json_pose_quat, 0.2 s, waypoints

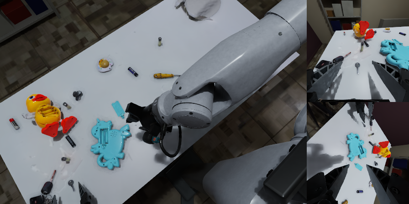R 335 121 165, 36 44 -82, 75 40 54, 44. L 331 420 47, 83 -19 -52, -23 -97 0, 81. Camera 211 157 747, 23 -20 -95, -66 -75 0
{"right": {"position": [0.335, 0.121, 0.165], "rotation": [0.051, 0.465, 0.834, 0.293], "gripper": 0.044}, "left": {"position": [0.331, 0.420, 0.047], "rotation": [0.056, 0.865, -0.100, 0.489], "gripper": 0.081}}

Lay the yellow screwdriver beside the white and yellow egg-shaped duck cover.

{"right": {"rotation": [0.051, 0.464, 0.834, 0.293], "gripper": 0.045}, "left": {"position": [0.331, 0.420, 0.054], "rotation": [0.056, 0.865, -0.099, 0.489], "gripper": 0.082}}
